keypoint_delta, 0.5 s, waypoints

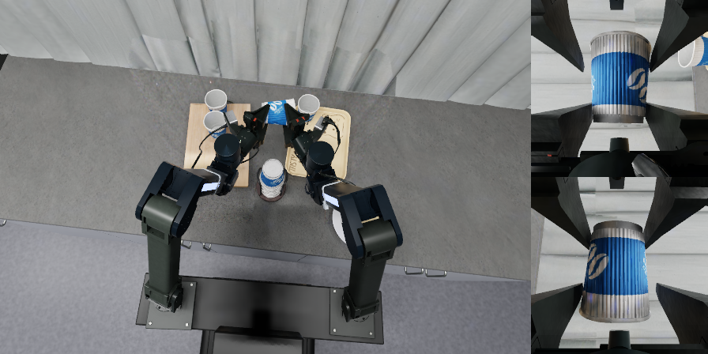R 66 744 446, -44 0 90, -1 -100 0, 83. L 13 748 453, 56 1 83, 0 100 -1, 59. Camera 1002, 1 94 33, 100 -1 0

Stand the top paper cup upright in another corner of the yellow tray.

R499502501499494499501507500 L500500500500494500500503500
